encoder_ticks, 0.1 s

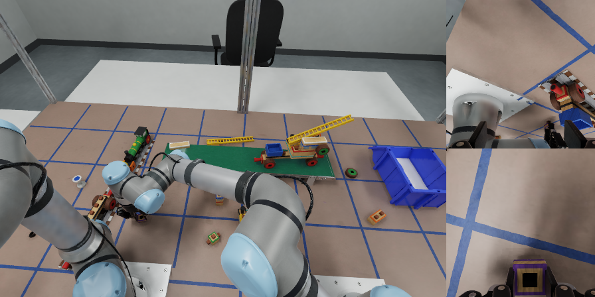R joints 151 -37 58 -112 -91 44, 285 397 28, 0 0 -100, 28 -96 0, 31. L joints 39 -92 -112 -109 90 1, -62 665 182, 41 -53 -74, 79 61 0, 80. Camera -110 57 897, 67 3 -74, 6 -100 1
3765,1624,2710,777,1015,2551,31,2486,1002,779,810,3077,2057,80

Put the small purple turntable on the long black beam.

3765,1618,2705,788,1015,2551,0,2486,1002,779,810,3077,2057,80
